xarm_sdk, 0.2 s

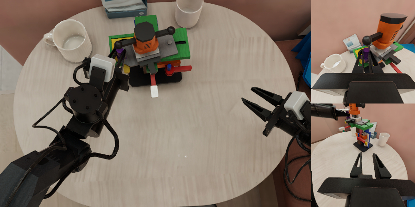R 359 -208 175, 65 73 -20, 75 -67 -1, 27. L 468 88 216, 92 -36 -16, -37 -93 -1, 14. Camera 159 26 910, 26 -1 -97, -6 -100 0
right.set_servo_cartesian([359.3, -207.8, 175.4, -177.8, -78.4, 46.0])
right.set_gripper_position(226)
left.set_servo_cartesian([467.6, 87.7, 215.6, -175.1, -80.6, -26.5])
left.set_gripper_position(120)

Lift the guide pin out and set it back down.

right.set_servo_cartesian([359.4, -207.8, 175.6, -177.7, -78.4, 45.9])
right.set_gripper_position(231)
left.set_servo_cartesian([472.3, 96.3, 214.7, -174.3, -80.3, -26.7])
left.set_gripper_position(0)
